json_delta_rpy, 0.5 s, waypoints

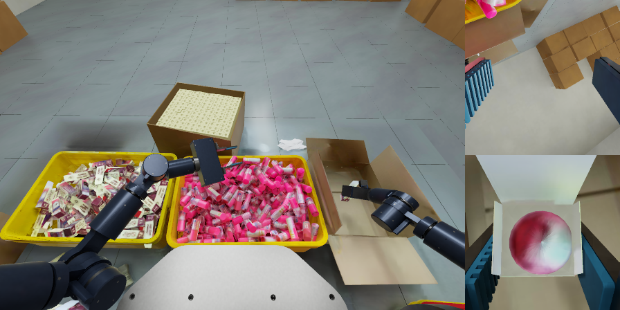R 576 -528 188, 54 -7 -84, -16 -99 -2, 34. L 624 -14 382, 44 -85 -28, 84 30 45, 60. Base. Camera 154 0 989, 62 0 -79, 0 -100 0

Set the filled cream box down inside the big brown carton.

{"right": {"position": {"x": -33.6, "y": 10.9, "z": -85.4}, "rotation": {"roll": -0.9, "pitch": 1.3, "yaw": 3.3}, "grip": 0.31}, "left": {"position": {"x": 0.0, "y": 0.0, "z": -0.1}, "grip": 0.64}}
